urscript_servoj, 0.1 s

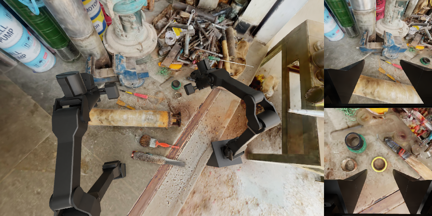R joints 15 107 78 -41 0 -1, 408 -198 67, 33 8 -94, 26 -96 1, 62. L joints 0 70 73 -43 0 0, 355 305 279, 77 0 -64, 0 -100 1, 86. Camera 37 90 766, 35 -8 -93, -15 -99 3
servoj([0.2568, 1.8655, 1.3655, -0.7193, 0.0026, -0.0105]) # right
rq_move(70) # right
servoj([0.0003, 1.2196, 1.2790, -0.7503, 0.0022, -0.0075]) # left
rq_move(1) # left

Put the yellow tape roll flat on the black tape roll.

servoj([0.2590, 1.8744, 1.3688, -0.7160, 0.0045, -0.0090]) # right
rq_move(69) # right
